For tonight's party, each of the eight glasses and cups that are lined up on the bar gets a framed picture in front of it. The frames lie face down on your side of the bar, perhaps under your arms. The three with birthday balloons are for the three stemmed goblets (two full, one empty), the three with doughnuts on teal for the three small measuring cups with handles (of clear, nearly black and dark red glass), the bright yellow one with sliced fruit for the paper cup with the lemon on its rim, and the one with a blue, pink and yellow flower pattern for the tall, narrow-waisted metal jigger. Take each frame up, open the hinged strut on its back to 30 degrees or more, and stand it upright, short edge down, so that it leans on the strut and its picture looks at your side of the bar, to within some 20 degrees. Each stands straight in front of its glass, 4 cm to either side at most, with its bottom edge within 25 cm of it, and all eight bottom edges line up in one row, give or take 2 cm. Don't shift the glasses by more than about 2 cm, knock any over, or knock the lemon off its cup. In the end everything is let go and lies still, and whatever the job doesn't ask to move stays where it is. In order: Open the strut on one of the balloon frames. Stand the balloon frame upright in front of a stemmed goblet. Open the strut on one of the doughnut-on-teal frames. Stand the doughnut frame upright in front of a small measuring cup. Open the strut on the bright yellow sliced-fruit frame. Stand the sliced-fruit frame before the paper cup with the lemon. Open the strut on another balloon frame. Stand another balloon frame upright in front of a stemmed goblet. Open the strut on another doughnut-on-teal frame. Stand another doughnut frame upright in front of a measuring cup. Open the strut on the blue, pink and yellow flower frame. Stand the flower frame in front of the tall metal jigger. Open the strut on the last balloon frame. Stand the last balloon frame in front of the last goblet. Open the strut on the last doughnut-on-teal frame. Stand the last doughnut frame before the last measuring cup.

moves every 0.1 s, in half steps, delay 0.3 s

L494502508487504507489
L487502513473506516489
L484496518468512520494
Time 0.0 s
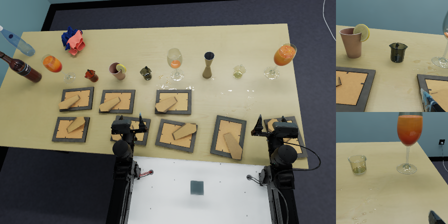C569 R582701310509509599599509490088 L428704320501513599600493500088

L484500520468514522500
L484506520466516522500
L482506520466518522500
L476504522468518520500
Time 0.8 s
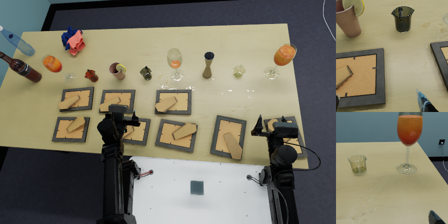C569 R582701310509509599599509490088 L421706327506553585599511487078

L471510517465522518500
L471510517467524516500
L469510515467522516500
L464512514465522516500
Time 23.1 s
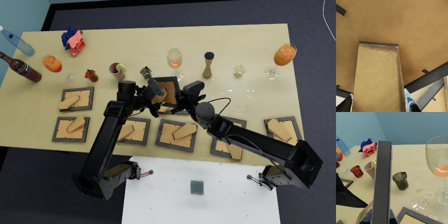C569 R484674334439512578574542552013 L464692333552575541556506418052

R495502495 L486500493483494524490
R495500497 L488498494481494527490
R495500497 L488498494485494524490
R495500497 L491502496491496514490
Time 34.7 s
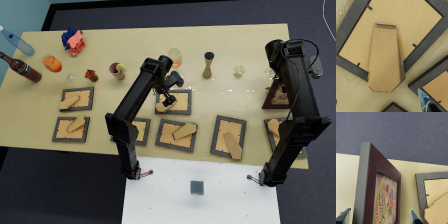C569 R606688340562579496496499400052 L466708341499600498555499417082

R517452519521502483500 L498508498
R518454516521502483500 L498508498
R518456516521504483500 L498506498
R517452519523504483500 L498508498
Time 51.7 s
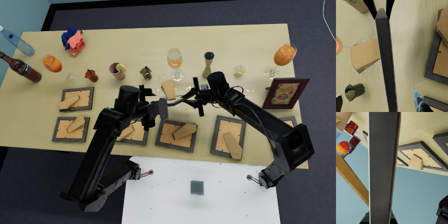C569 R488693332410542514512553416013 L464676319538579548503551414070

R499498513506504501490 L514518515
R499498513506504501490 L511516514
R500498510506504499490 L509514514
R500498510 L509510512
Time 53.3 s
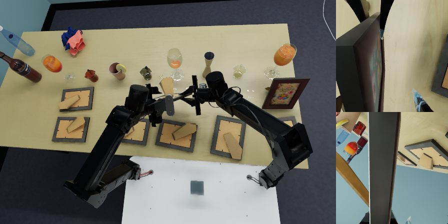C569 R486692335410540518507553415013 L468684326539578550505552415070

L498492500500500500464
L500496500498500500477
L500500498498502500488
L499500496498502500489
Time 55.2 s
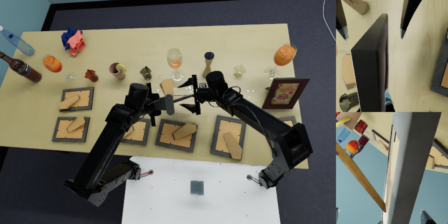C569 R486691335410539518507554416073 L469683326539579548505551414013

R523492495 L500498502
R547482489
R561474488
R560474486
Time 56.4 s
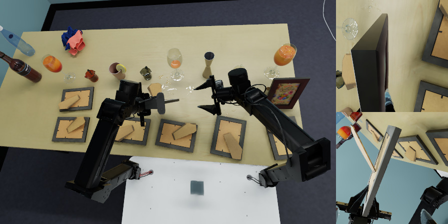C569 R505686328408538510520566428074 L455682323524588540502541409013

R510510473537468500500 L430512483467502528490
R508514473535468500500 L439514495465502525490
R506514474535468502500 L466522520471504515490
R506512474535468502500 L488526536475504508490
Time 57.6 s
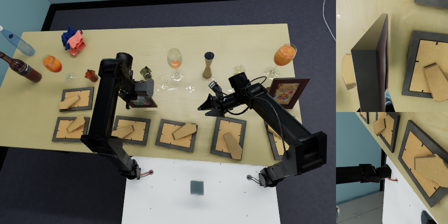C569 R510693315411543483543590502074 L436691337499600504496504400013

R510516473533466501500 L498518490488502501490
R512518473531466501500 L497516488488502501490
R512516473531466501500 L499514488490502500490
R513514475529464502500 L499514486490502500490
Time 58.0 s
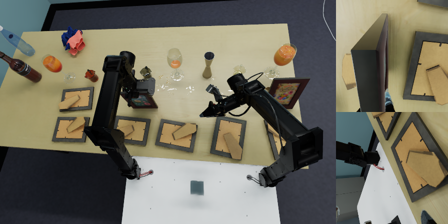C569 R511695311415546474538588529074 L436695339498600499496499400013

R513514475529464502500 L499514486490502500490
R515514474529464502500 L499514486490502500490
R515514476529464502500 L499514486490502500490
R515514476527462502500 L499514486490502500490
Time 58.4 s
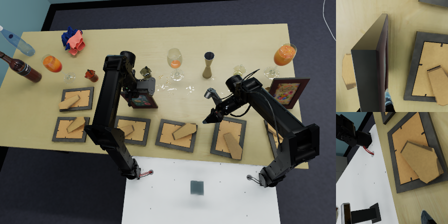C569 R513697307421551467529580553074 L436696340498600499496499400013

R517514476525462501500 L497512488490502502490
R517512476525462501500 L497512486490502502490
R519512477525462501500 L495512487490502502490
R519512477525462501500 L493510487490500502490
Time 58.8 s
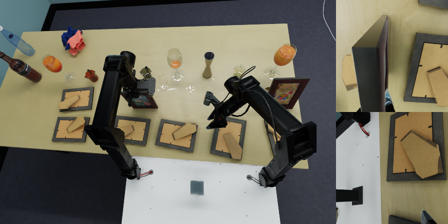C569 R516700303428557460513567573074 L437696340499600499496499400013

R519512477523462501500 L493510487491500504490
R520510479523460501500 L493510487491500504490
R520508479521460501500 L493510487491500504490
R520510479521460501500 L491510488493500504490
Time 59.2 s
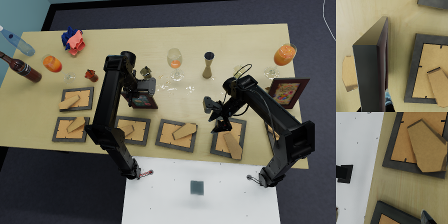C569 R519702300437564456495553584074 L437696340499600498495498400013

R520510479520460499500 L491508488493500504490
R522510481520460499500 L491510488491500504490
R522508481521460501500 L491510488491500504490
R522506481521460501500 L491508488491500504490
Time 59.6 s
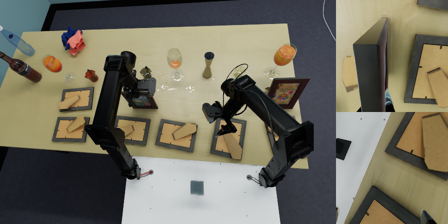C569 R522704298448571452473539588074 L437696340500600498495498400013

R524504480518458500500 L491508488491500504490
R524506480518458500500 L491510488493500504490
R525506482518460500500 L491510488493500504490
R525504482518460500500 L491510488491500504490
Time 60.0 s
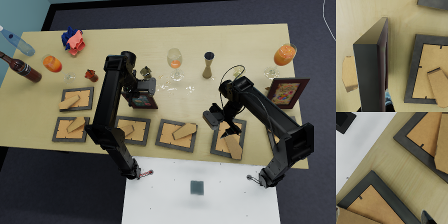C569 R525705296459578452451525584074 L437696340500600498495498400013

R525506484518458500500 L491508490491500504490
R523506484518458500500 L491508488491500504490
R523506484518458500500 L491508488493500504490
R524506486518458498500 L491510488493500504490
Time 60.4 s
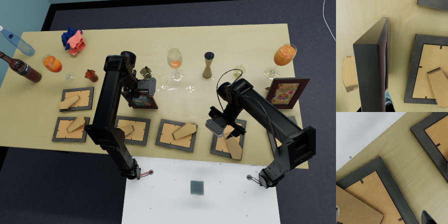C569 R529706294470584455431514572074 L437696340500600498495498400013

R524506486518458498500 L491510488493500504490
R524506486518458498500 L491510488493500504490
R524506488518458500500 L491508488493500504490
R524506488518458498500 L491508490491500504490
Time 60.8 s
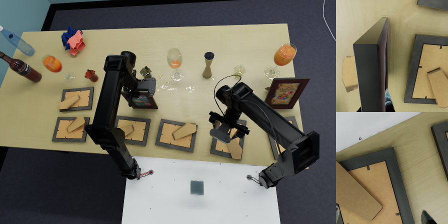C569 R532708292480590460415505553074 L437696340500600498494498400013

R524506490516458498500 L491510490491500504490
R524506490516458498500 L491510488493500504490
R524506490518458498500 L491508488493500504490
R524506490518458498500 L491508488493500504490
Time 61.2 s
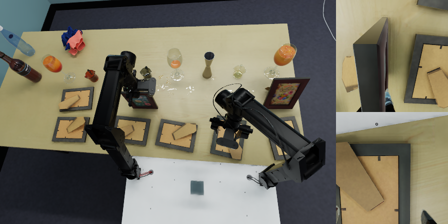C569 R535709291489594469405499530074 L437696340500600498494498400013

R523504493518458498500 L491510488491500504490
R523504493518458496500 L491510488491500504490
R517504492509472496500 L491508488493500504490
R517506494509474496500 L491508488491500504490
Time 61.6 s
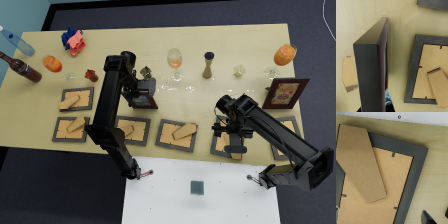C569 R539709290495598479400496504074 L437696340500600498494498400013

R519506494512468497500 L491510490491500504490
R517504492509474496500 L491508488491500504490
R517504494511472495500 L491508488493500504490
R519504494513466495500 L491510488493500504490
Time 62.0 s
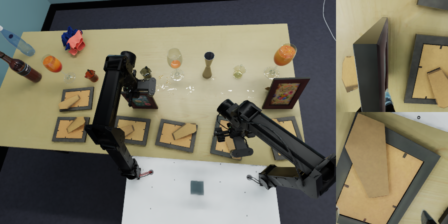C569 R541710289498599487401496484074 L437696340500600498494498400013

R518502496511474495500 L491510488493500504490
R511504495503486495500 L491510488493500504490
R507504496499496496500 L491508488493500504490
R507504496 L491508490491500504490
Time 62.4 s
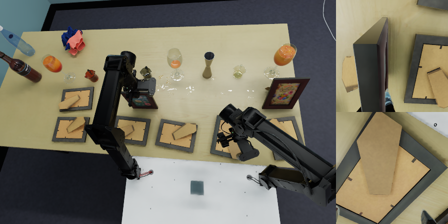C569 R544710288500600495406498467074 L437696340500600498494498400013

R507504496 L491510490491500504490
R507504496 L491510488493500504490
R507502496 L491508488493500504490
R503502497 L491508488493500504490
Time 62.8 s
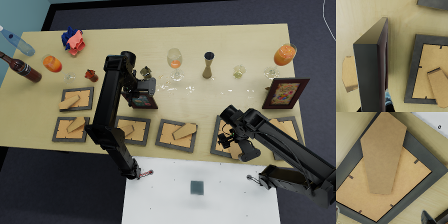C569 R544710288500600497407499464074 L437696340500600498494498400013

L491510488491500504490
L491510490491500504490
L491508488491500504490
L491508488493500504490
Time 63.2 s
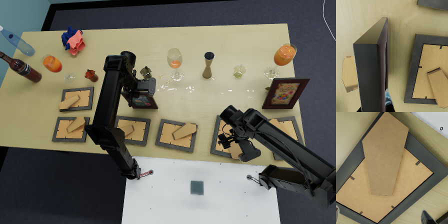C569 R544711288501600497407499464074 L437696340500600498494498400013

L491510488493500504490
L491510488493500504490
L491508488491500504490
L491508490491500504490
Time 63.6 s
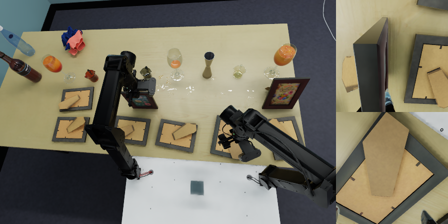C569 R544711288501600496407500463074 L437696340500600498494498400013

L491510488491500504490
L491510488493500504490
L491508488493500504490
L491508488493500504490
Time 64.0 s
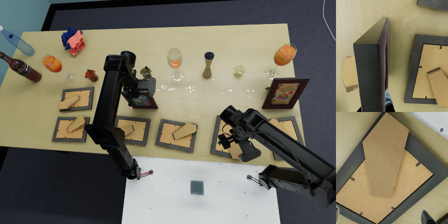C569 R544711288501600496407500463074 L437696340500600498494498400013

L491510488493500504490
R502524498 L491504488493500504540
R503550495 L491500488491500504540
R500558500 L494496501495500503530
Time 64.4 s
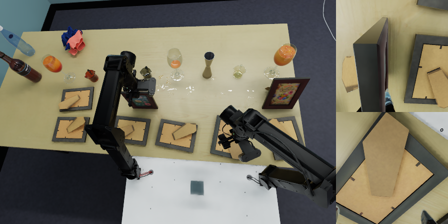C569 R544711288501600496407500463074 L437696340500600498494498400013

R497554505 L499490513498500502510
R497548505 L500492518500500502500
R497542505 L500494518
R495534507 L500492518
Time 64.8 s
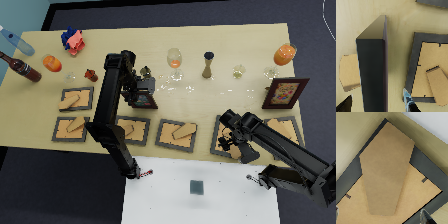C569 R546720286503600494407500463074 L436697341499600496495496400051

R495530507 L498492519500500502500
R497524505 L497484515504500501500
R497520505 L497476513506500501500
R497514505 L498460509510500500500
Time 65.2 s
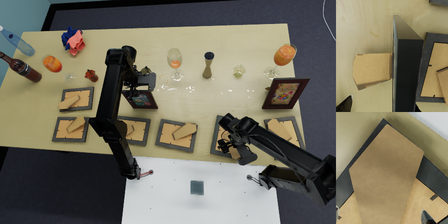C569 R546728286502600495407500463074 L437697346499600497495497400052

R497508505 L499450504515500501500
R497508507 L500448500515502501500
R497506507 L499450496515500501500
R497506507 L499458496512500499500
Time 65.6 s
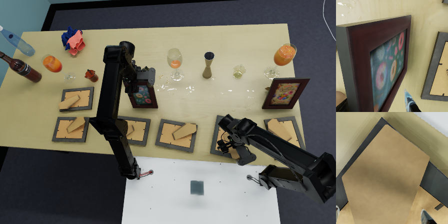C569 R546731286502600495407500463074 L437692351500600505495505400052

R499506506 L499474494506500501500
R499506506 L499476494506502501500
R499506506 L499476494506500501500
R497506507 L499472496506500501500
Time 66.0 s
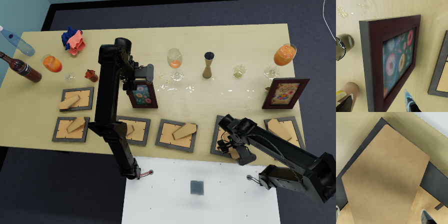C569 R546731286502600495407500463074 L437685352500599514495514401052

R497506507 L499474496506500501500
R499506506 L499476494506500501500
R499506506 L499478494
R497506507 L499478494504500501500
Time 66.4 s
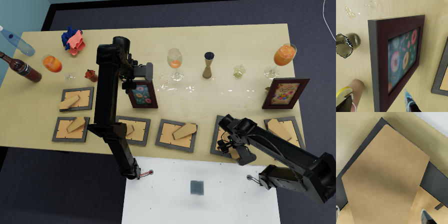C569 R546731286502600495407500463074 L437682353501598518495518402052

R497506507 L498484492
R499506506 L498490490
R499506506 L498490490
R497506507 L498490490
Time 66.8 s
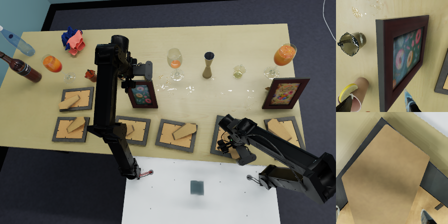C569 R546731286502600495407500463074 L437680353501598521495521402052

R497506507 L498494492
R497506507 L499498496
R499506506
R499506506
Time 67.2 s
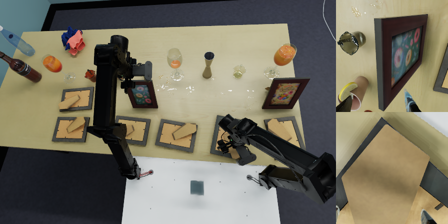C569 R546731286502600495407500463074 L437679353501598521495521402052

R497506507
R497506507
R499506506
R499506506
R497506507
R497506507504498501460 L521496483508502506535
R499506506504500501460 L539492464515504511535
R499504504502498500460 L552486459522506514521
R499502504502500500460 L549490464524502513500
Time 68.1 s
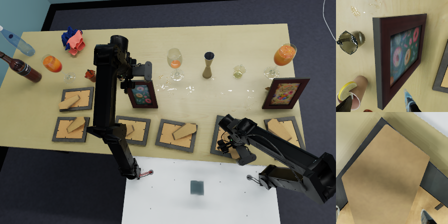C569 R546731286502600495407500463067 L437679352499598521495521402059

R501504504502500500460 L545494465524500515500
R501504504502500500460 L545494465524500513500
R501488504491500498490 L530496479516500509500
R501472504482498494490 L515498493512498506500
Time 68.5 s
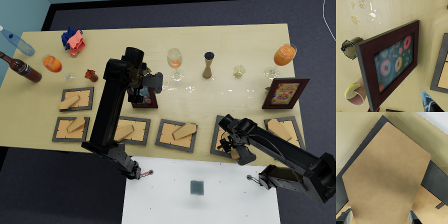C569 R546731286501600496407500463050 L447677342492594532487531406086

R498466502471498490490 L506502499507496505500
R498470500465500490490 L510500498507498503500
R500474498460500489490 L509500496507498503500
R499474496460500489490 L509500496507498503500
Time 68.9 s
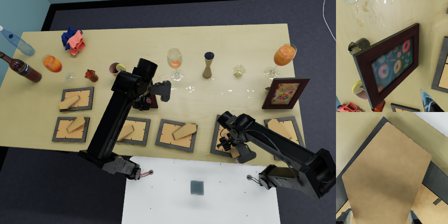C569 R546728287505599488407500463050 L452676337487590541483539409086

R500474498460500489490 L509500496507500503500
R500472498459500489490 L509500496507500503500
R498466502463498498490 L509500496507498503500
R495458507465498510490 L509500496507498503500
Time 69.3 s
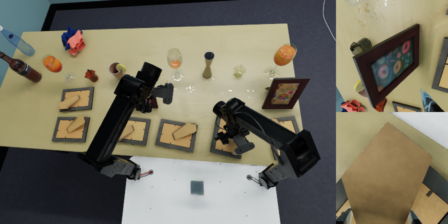C569 R545724288513593465407499463050 L454676335486589544482541411086

R498450500483500514490 L507500496507498503500
R500448490496500517490 L509500496507498503500
R494448485508508519490 L509500496507498503500
R485452487513516522490 L509500496507500503500
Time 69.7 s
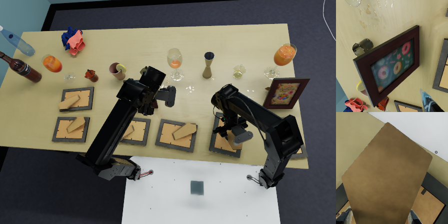C569 R544719291514584448407492463050 L456676333485587547480544412086

R477458491515524521490 L509500496507500503500
R472460494517530521490 L510500498507498503500
R467460499515536521490 L510500498507498503500
R464460504511540522490 L507500496509498502500
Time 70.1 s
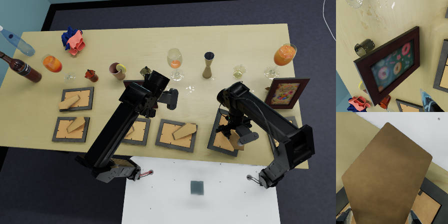C569 R543711290502588453407484467050 L458675331484585550478546414086

R462466513504544518490 L507500494509498502500
R461472519501546514490 L509498496509498502500
R461478525496546511490 L510500498507498503500
R460480530492546510490 L510500498507500503500
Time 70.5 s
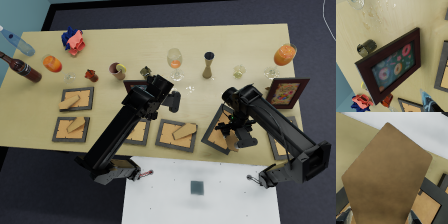C569 R538705290484592464404477485050 L459675329483583553477548416086

R460484532488546509490 L509500496507500505500
R460488534485546507490 L509500496507498505500
R461488536485546506490 L507500496507498503500
R461488536485546506490 L507500494507498503500
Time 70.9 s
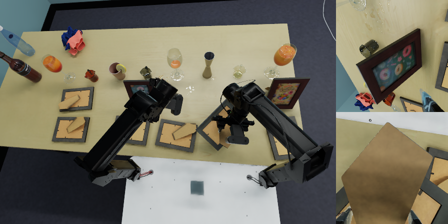C569 R533702294472590468404474512050 L461675327482581555475551418086

R463486535483546506490 L507500494509498502500
R460486534481544508490 L507500494509498502500
R460486534481544508490 L507500496509498502500
R463484535481544508490 L509498496509500502500
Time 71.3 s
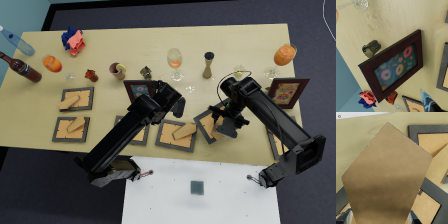C569 R528702301464588469411478540050 L463675325481579558473553419086

R463482535481544508490 L509498496509500504500
R462480533481544508490 L510498498509498504500
R462480533479544509490 L508500498507498503500
R460478534479544509490 L507502496507498503500
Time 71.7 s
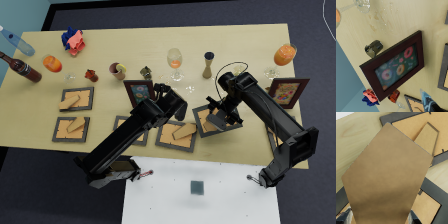C569 R523702307457585470425485565050 L465675323481577561471555422086

R460476534479544509490 L509502494507498505500
R462474533480544511490 L509500494509498504500
R462474531480542511490 L507500494509500504500
R462472531480542511490 L505502495507500505500
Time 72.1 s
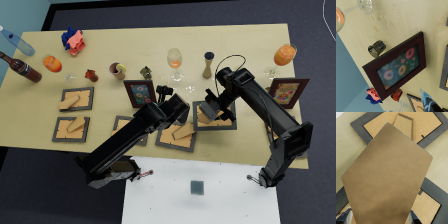C569 R518701313450582473446494584050 L467675322481574564470558424086

R460472532480542511490 L507498496509498502500
R460470532480542511490 L507498496509498502500
R460470530480542513490 L507500496509500504500
R460468530480542513490 L507500494510500506500
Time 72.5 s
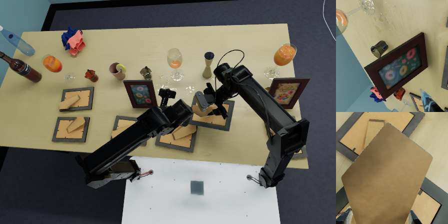C569 R513700319444580478470505595050 L469675320480572567468560427086

R458466532480542513490 L507500496509498504500
R458466532480542513490 L507500496509498504500
R460466530480540513490 L507502496509498504500
R460466530482540512490 L507502496508500506500
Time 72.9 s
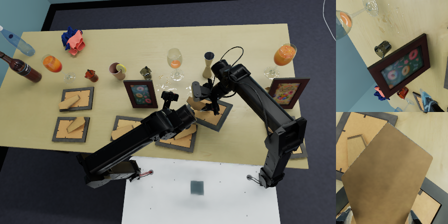C569 R509699324440578484493515599050 L471675318480569570466562429086

R460468532482540512490 L507502496510500506500
R462468533482542510490 L509502494509500504500
R463468535484542510490 L509500494509500504500
R463466535484542510490 L507500496509500504500
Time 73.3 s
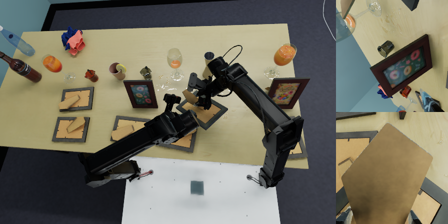C569 R503696330436576492522529593050 L473675316480565573464564433086

R463466535486540509490 L506502501509500504500
R465466535486540509490 L505504505509498504500
R465466535486542511490 L508506506509498504500
R462466533486542511490 L508506508509500502500
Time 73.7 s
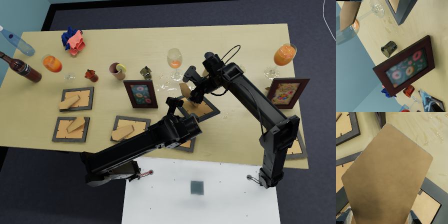C569 R498695336435576501546539580050 L475675314481562576462566436086

R462466533486542511490 L508506508507500503500
R462466533486542511490 L508504508509500502500
R462466533489542513490 L506504507509500504500
R462466533489542513490 L506504507507500505500
